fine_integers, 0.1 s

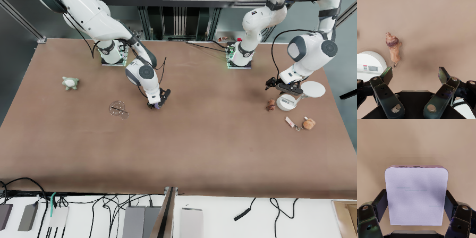R 424 -132 51, -3 -2 -100, 88 -48 -2, 75. L 382 624 157, 0 0 -100, -36 -93 0, 85. Camera 840 25 933, -32 0 -95, -2 100 1
42375,-13214,5066,27009,16012,-524,7517,38171,62435,15653,-30873,5813,28,8456

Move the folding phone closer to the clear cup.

40367,-18892,5052,24682,19347,31,3436,38170,62434,15624,-30874,5811,25,8450
